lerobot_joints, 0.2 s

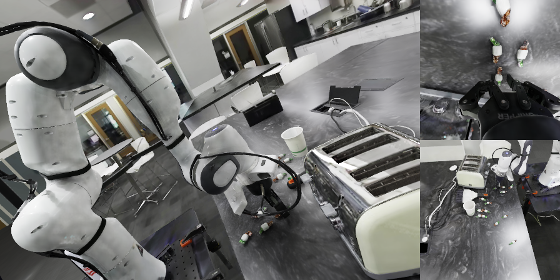R joints -7 26 -1 -147 -24 184 20, 463 -31 19, 16 -1 -99, 10 100 0, 42. Camera 309 -533 512, 13 94 -31, 84 -27 -47
{"j1.pos": -7.2, "j2.pos": 26.5, "j3.pos": -1.4, "j4.pos": -147.5, "j5.pos": -23.5, "j6.pos": 184.4, "j7.pos": 19.8, "grip.pos": 48}

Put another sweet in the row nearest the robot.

{"j1.pos": -12.0, "j2.pos": 16.6, "j3.pos": 7.8, "j4.pos": -150.1, "j5.pos": -21.7, "j6.pos": 175.4, "j7.pos": 18.9, "grip.pos": 48}
